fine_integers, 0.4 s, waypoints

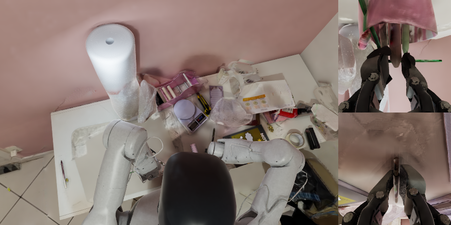R 376 -191 11, 17 -2 -99, 11 99 0, 8. L 346 250 134, 52 46 -72, -63 77 3, 15. Camera 66 53 1303, 38 1 -92, 8 -100 2
37632,-19064,1145,1668,29644,-100,793,34607,25020,13414,-7946,22682,3663,1541

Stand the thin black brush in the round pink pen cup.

37656,-19058,1118,1660,29645,-113,0,34171,25043,11868,-8045,22754,3721,2795
